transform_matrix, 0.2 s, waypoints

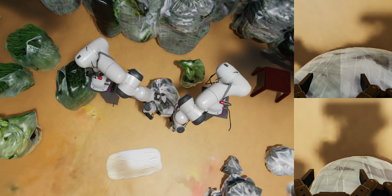R -121 -242 103, 52 7 -85, -31 94 -11, 88. L -111 -36 158, 23 -22 -95, 55 83 -6, 88. Camera -595 -11 1901, 32 5 -95, 20 -98 2
right matrix: -0.792 -0.314 0.523 -0.121 -0.326 0.943 0.072 -0.242 -0.516 -0.113 -0.849 0.103; gripper: 0.088
left matrix: -0.803 0.550 0.229 -0.111 0.507 0.833 -0.221 -0.036 -0.313 -0.062 -0.948 0.158; gripper: 0.088

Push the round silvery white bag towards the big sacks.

right matrix: -0.772 -0.294 0.564 -0.097 -0.283 0.953 0.110 -0.222 -0.569 -0.075 -0.819 0.121
left matrix: -0.803 0.530 0.273 -0.075 0.486 0.847 -0.217 -0.037 -0.346 -0.041 -0.937 0.160
